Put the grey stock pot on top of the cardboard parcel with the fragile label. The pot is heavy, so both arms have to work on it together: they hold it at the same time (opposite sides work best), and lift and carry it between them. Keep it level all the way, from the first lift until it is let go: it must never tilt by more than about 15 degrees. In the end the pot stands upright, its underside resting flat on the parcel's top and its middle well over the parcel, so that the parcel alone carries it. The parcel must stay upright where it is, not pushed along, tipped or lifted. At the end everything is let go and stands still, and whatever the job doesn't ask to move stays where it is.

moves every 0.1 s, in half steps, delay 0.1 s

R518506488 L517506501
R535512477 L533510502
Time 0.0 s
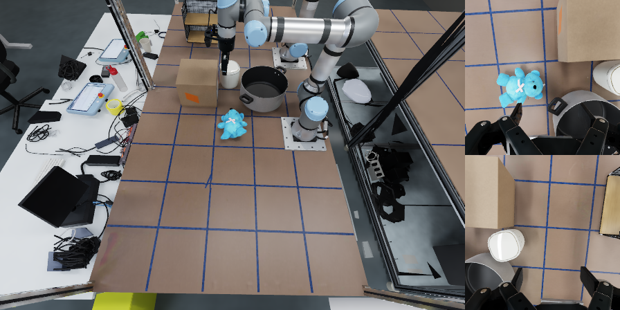C561 R498660586498600499497501600087 L499668464496600503511498599087

R569526455500502500491 L565522505500498500492
R597536436500502500491 L594530508499496498492
R629550416500504500484 L624542510499496498484
R651560401500504500484 L646552512499496498484
R667572393502504499482 L659560513499494498483
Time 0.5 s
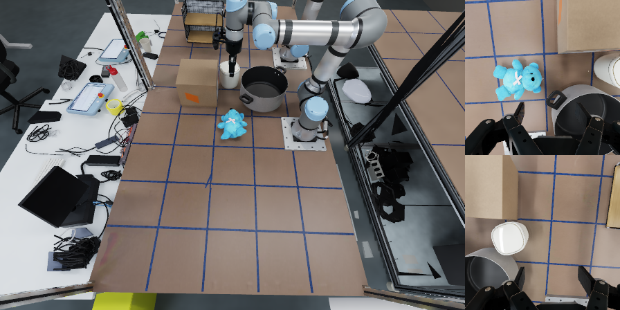C561 R509664579498600499498501600080 L510671465497600502510498599080

R673580389502504499486 L666568513499494498485
R676588389502504499483 L666576513499494498484
R676594389502504499485 L666582513499494498486
R673606391500504500483 L662590511499494498484
R669614394500504500486 L658598511499494498486
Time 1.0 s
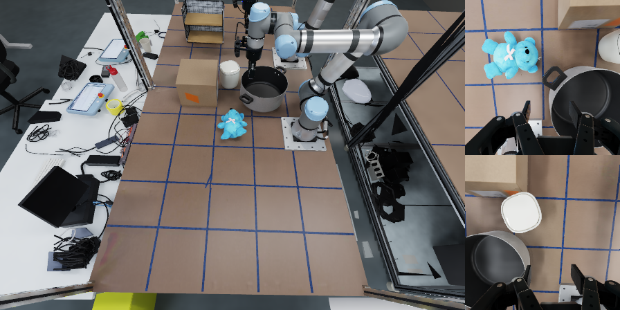C561 R535676562499600500500500600062 L535682467498600502507498600061

R659630400500504500487 L648610511499494498489
R649644407500504500491 L638622510498496497490
R623648424500504500495 L613626508
R599650440 L588626507499496498500
R567628461 L560606504
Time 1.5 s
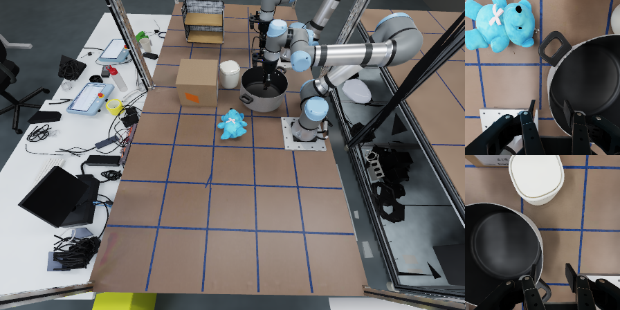C561 R558696547499600499502501600048 L556698469500600501504499600048

R543606474502502499500 L537588502
R525572486 L520558501
R513544494 L510536501
R505524497 L504518499
R502512499 L503508501
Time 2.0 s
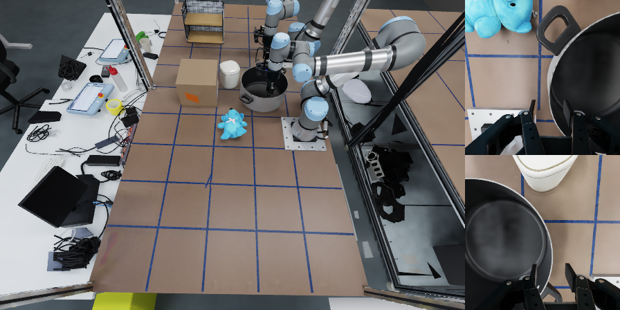C561 R564711543499600500503500600048 L562711469500600501503499600047

R500506500
hold
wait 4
R499520503 L497520502
R497542507 L494542506
R497570507 L494572506
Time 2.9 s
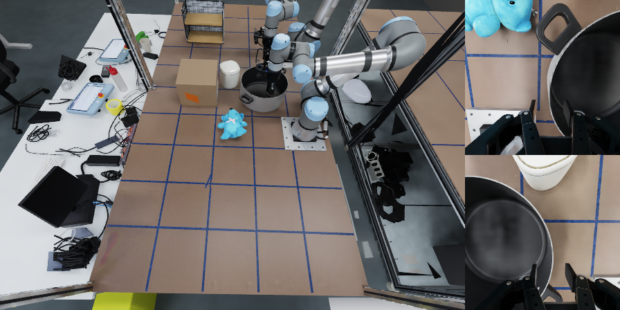C561 R564712543500600500503500600048 L562712469500600501503499600047

R497592507 L496594505
R498594504 L498596504
R498588504 L499590503
R498570501 L501570502
R498552501 L503554501
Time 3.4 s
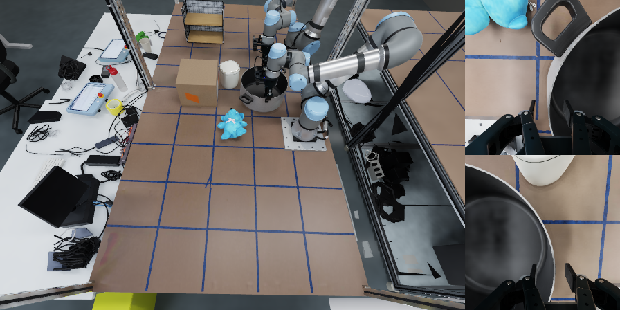C561 R564724544500600500503500600048 L561724470499600501503499600047

R500534500500500500460 L503534501499500498460
R500518500500500500460 L502520499499500498460
R500508500500500500460 L502510499499500498460
L500504500
R500500500500500500462 L500502500500500500465
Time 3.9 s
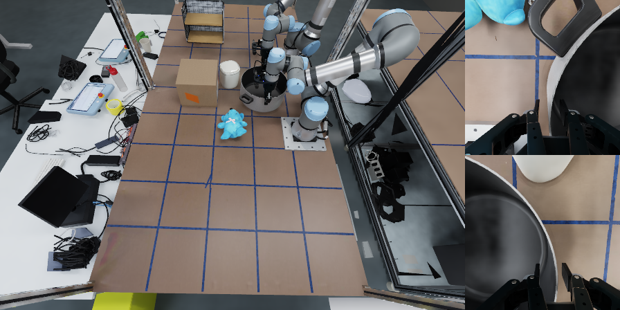C561 R564729544500600500503500600023 L562729470500600500503500600021

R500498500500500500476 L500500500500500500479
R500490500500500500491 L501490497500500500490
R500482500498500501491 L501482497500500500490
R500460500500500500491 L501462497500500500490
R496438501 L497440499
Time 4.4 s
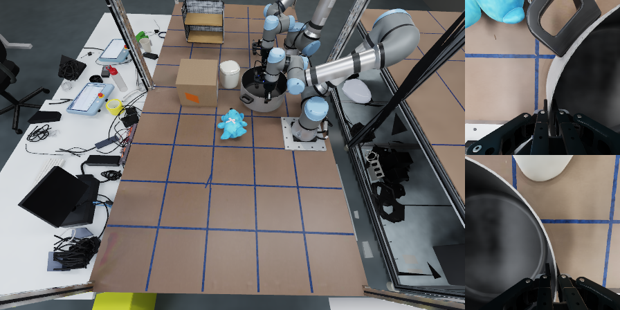C561 R565729544500600500503500600009 L562728470501600501503499600009

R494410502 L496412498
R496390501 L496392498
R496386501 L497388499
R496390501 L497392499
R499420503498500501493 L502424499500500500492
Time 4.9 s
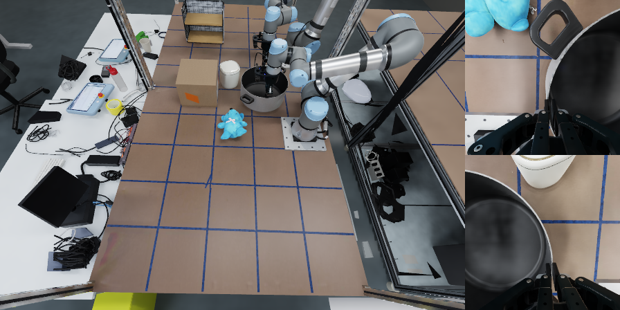C561 R564715544500600500503500600001 L562715470500600501503499600000

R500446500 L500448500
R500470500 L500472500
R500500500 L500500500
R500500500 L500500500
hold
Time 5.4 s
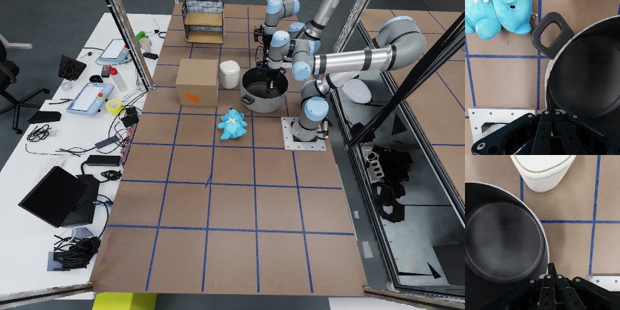C561 R564709544499600500503500600000 L562709470500600501503499600000

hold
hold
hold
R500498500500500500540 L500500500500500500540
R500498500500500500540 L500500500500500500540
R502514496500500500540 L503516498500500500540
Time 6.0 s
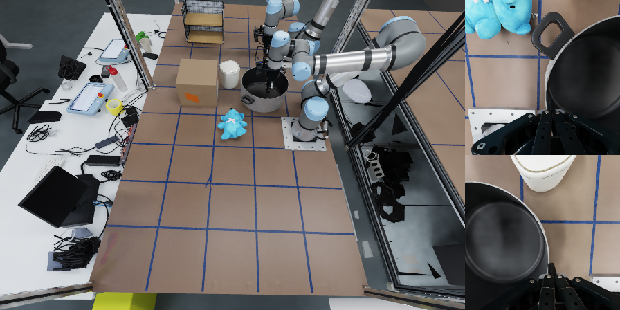C561 R564709544499600500503500600000 L562709470500600501503499600000

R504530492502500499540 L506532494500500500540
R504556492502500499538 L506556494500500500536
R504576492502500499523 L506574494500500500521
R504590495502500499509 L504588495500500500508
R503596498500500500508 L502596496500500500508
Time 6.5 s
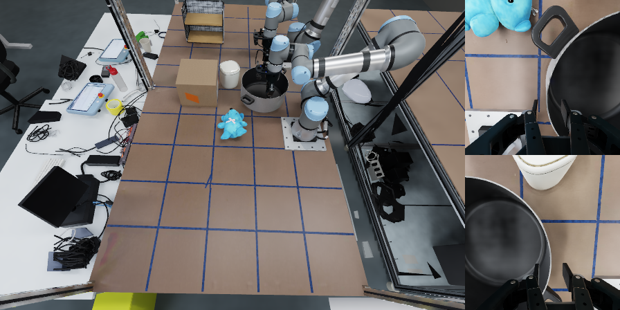C561 R564715543500600500503500600042 L562715469500600501503499600043

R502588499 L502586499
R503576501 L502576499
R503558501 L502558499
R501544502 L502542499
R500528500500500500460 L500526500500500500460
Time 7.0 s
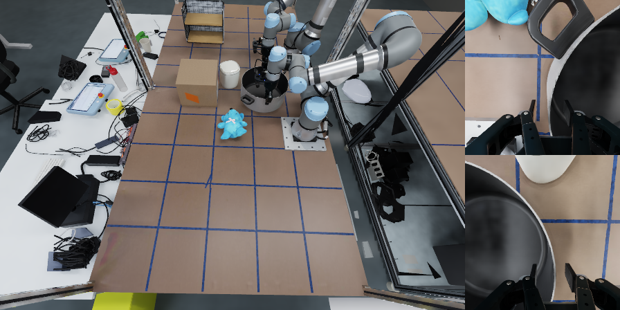C561 R565727543499600500503500600047 L562727469500600501503499600047

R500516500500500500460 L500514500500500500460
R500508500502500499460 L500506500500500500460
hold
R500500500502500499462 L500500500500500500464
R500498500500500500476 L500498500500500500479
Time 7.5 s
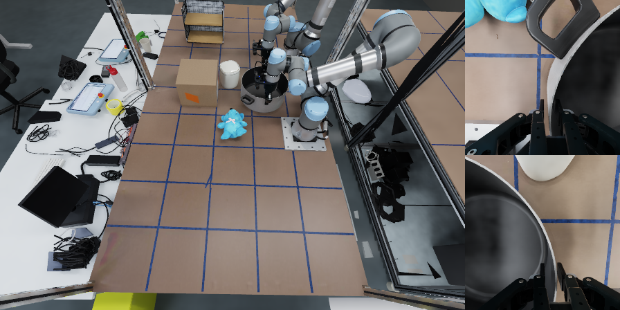C561 R565729543500600500503500600016 L563729469500600501503499600015

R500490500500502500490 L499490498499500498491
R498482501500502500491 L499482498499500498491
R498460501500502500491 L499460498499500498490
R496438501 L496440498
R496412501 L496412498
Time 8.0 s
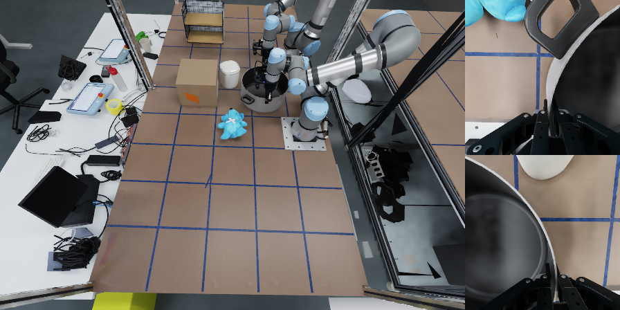C561 R565727543501600500503500600008 L563727469501600501503499600009

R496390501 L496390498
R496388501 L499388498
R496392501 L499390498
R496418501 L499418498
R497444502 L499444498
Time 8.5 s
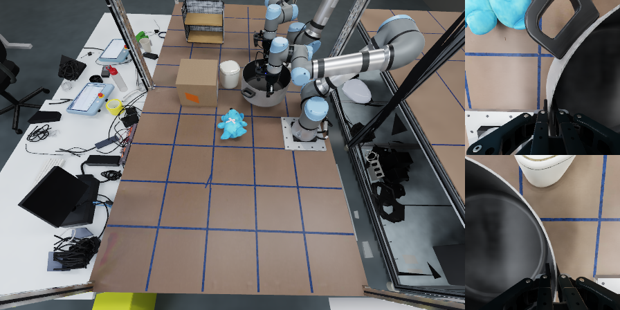C561 R565714543501600500503500600008 L563714469501600501503499600009

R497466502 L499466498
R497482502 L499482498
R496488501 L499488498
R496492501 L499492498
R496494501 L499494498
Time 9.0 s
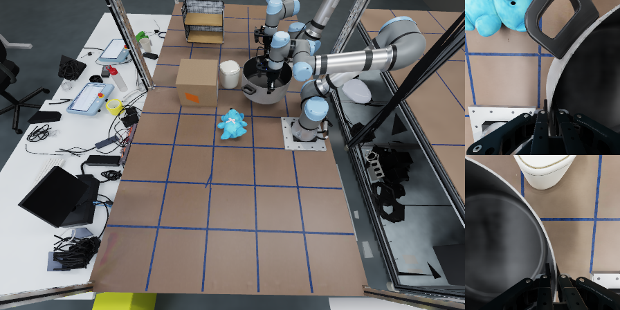C561 R565709543501600500503500600008 L563709469501600501503499600009

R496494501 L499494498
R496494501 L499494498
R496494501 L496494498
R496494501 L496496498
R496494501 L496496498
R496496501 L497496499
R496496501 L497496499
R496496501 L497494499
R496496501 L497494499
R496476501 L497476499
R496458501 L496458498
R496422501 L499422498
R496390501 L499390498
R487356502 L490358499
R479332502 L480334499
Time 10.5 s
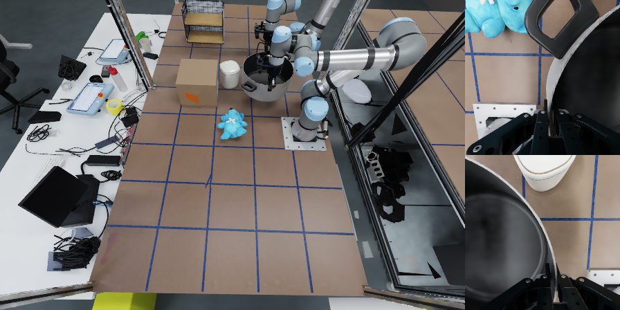C561 R565701543501600500504500600008 L563701469501600501503499600009

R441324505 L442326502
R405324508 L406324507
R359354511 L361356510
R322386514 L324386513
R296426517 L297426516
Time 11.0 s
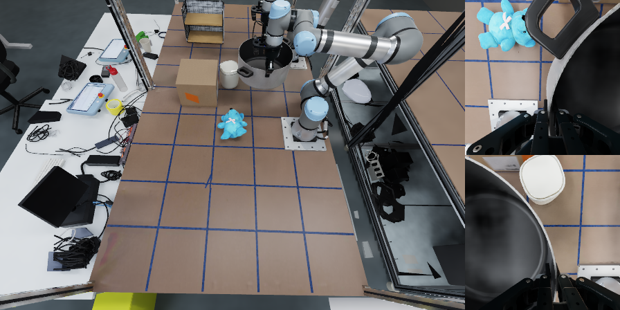C561 R555677543501600500504500600008 L552677470501600500503500600009

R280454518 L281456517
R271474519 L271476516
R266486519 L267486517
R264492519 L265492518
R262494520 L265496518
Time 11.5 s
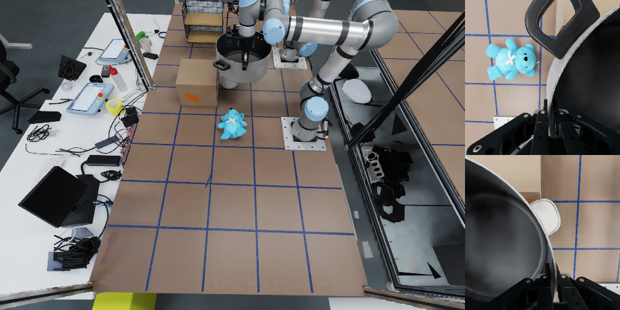C561 R523671546501600500504500600008 L520671472501600500503500600009

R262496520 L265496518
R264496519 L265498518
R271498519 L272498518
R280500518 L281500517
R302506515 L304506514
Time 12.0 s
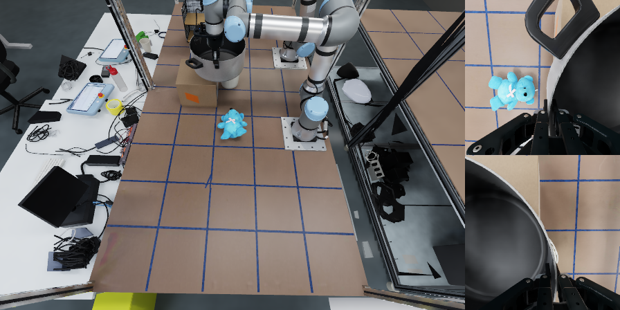C561 R484671549501600500504500600008 L482671475501600500503500600009

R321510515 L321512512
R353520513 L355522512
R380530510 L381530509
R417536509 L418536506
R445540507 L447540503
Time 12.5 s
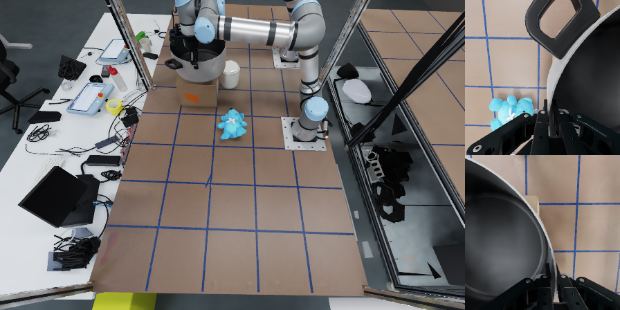C561 R463674550501600500504500600008 L460674476501600500503500600009

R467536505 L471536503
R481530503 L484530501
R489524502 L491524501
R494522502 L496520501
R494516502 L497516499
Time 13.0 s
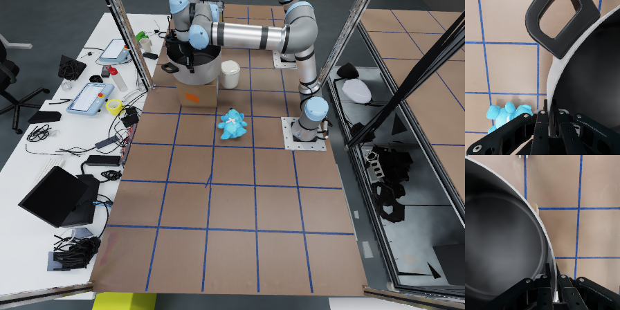C561 R458680551501600500504500600008 L455680477501600500503500600009

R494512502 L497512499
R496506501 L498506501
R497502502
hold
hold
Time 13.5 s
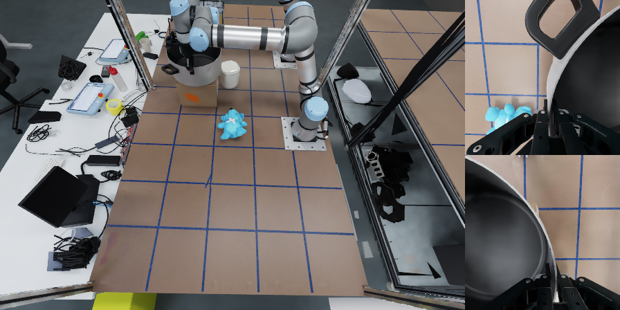C561 R458682551501600500504500600008 L455682477501600500503500600009

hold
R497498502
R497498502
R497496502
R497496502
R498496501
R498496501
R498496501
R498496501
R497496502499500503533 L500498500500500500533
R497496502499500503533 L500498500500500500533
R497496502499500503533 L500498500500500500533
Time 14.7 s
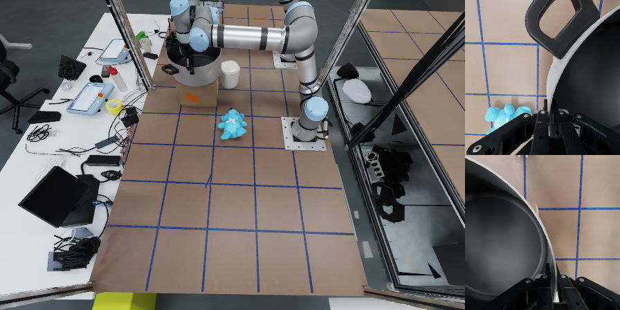C561 R458682551501600500504500600008 L455682477501600500503500600009

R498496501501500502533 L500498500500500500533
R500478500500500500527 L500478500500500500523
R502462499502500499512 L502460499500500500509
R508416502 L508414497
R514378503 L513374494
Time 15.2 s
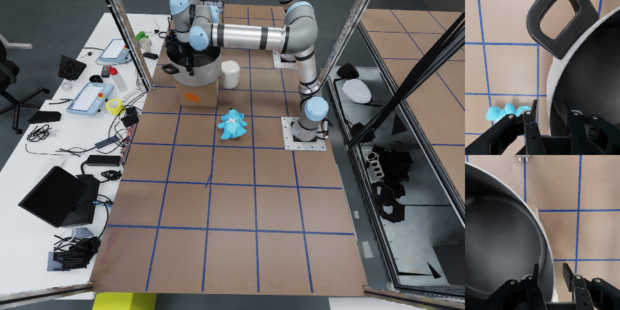C561 R457678551499600500504500600041 L455679477501600500503500600041

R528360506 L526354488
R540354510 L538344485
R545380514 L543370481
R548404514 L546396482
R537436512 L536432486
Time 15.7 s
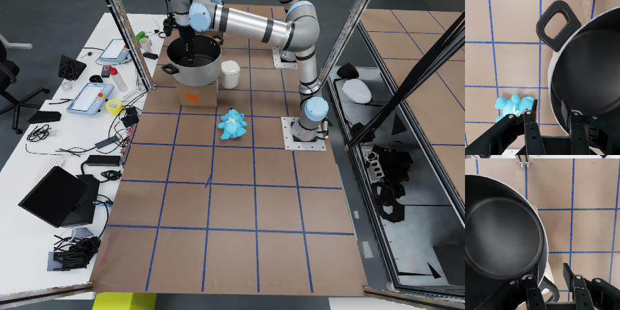C561 R461658552499600501504499600041 L459659475501600500503500600041

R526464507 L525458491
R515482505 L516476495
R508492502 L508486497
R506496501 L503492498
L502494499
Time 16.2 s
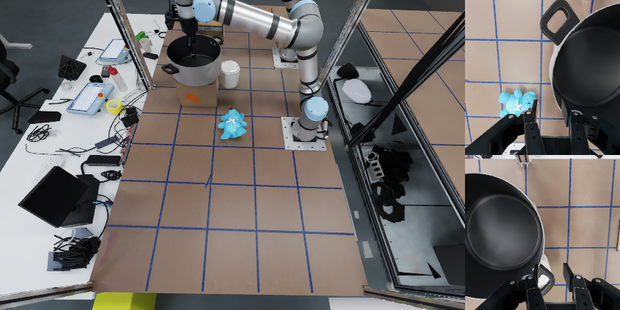C561 R464654553499600501504499600041 L462654474501600500503500600041

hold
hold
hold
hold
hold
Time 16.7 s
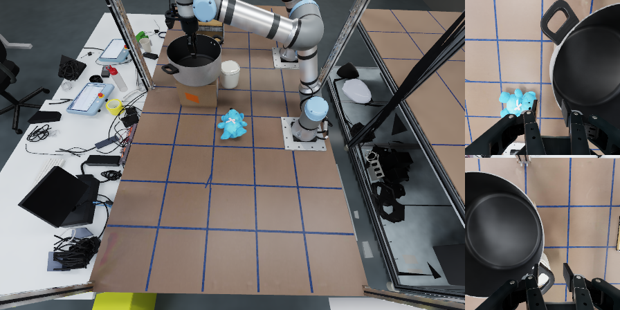C561 R465653554500600501504499600041 L462653473501600500503500600041

hold
hold
hold
hold
hold
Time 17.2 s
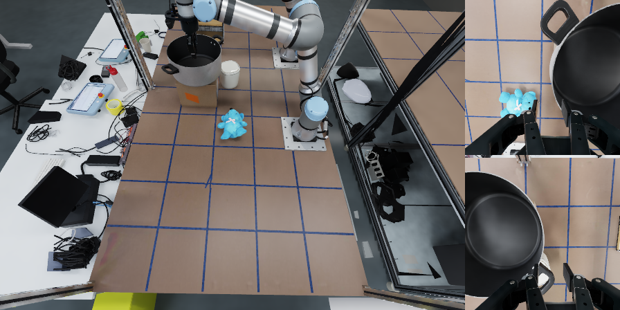C561 R465653554500600501504499600041 L462653473501600500503500600041

hold
hold
hold
hold
hold
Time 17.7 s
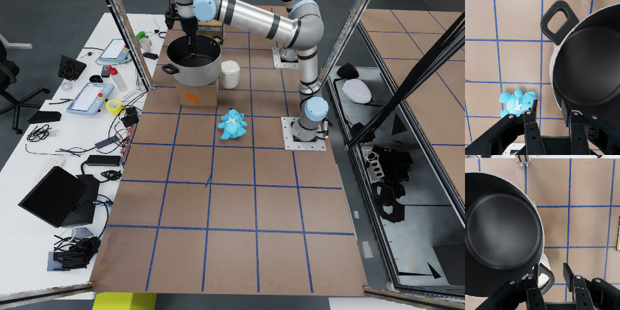C561 R465653554500600501504499600041 L462654473501600500503500600041

done
